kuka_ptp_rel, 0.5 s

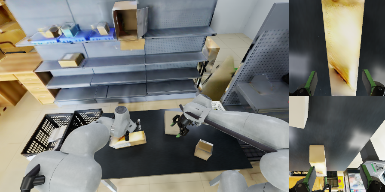R joints 74 -15 -63 -139 21 126 76, 427 -151 216, -16 47 -87, -97 -24 5, 87. L joints -24 -1 9 -142 5 144 64, 466 203 142, 7 2 -100, -99 -13 -7, 88. Camera -49 57 1103, 69 0 -72, -4 -100 -4

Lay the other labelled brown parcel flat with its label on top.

R: PTP_REL {A1 -13.45, A2 -5.21, A3 7.66, A4 -3.55, A5 -11.11, A6 -3.48, A7 14.58}
R: GRIP(87.6)
L: PTP_REL {A1 -0.04, A2 0.72, A3 -0.08, A4 -0.31, A5 -0.06, A6 1.03, A7 -0.12}
L: GRIP(87.5)
